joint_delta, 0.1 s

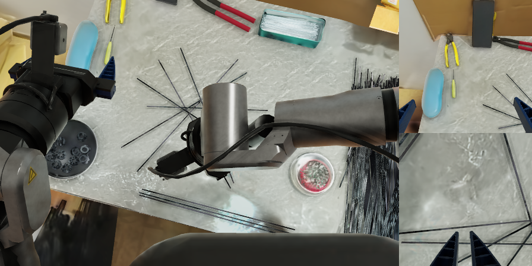R joints -79 -33 94 -97 115 -60 62, 323 -12 64, 8 9 -99, 87 48 12, 12. L joints -7 10 6 -138 -162 -80 -87, 445 210 263, 83 -14 -54, -18 -98 -1, 101. Camera 149 7 860, 26 -1 -96, 1 -100 1

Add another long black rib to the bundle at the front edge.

R480579481688428534227499
